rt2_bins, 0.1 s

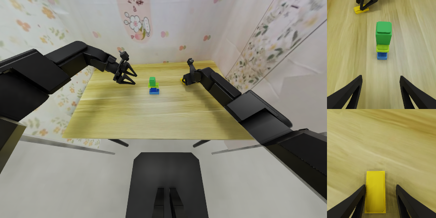R 715 -131 22, 60 31 -73, 46 -89 0, 47. L 619 189 112, 0 -74 -67, -100 0 0, 59. Base. Camera 220 24 466, 50 0 -86, 0 -100 0

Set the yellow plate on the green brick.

0 128 128 128 128 128 128 133 128 128 128 128 128 128 103 128 128 128
